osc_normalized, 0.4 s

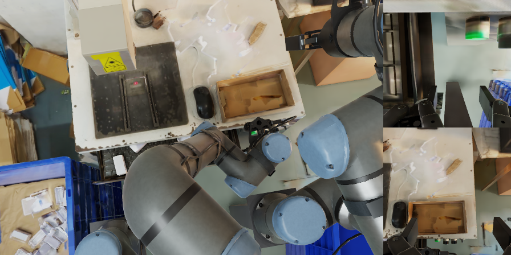R 382 -306 416, 47 -1 -88, 1 -100 2, 87. L 225 -233 -56, 13 0 -99, -1 -100 0, 53. Camera 78 8 1013, 25 -4 -97, -17 -99 0

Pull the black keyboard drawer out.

[0.000, 0.000, 0.000, 0.000, 0.000, 0.000, -1.00, -0.201, 0.002, -0.002, 0.005, 0.168, 0.000, -0.19]
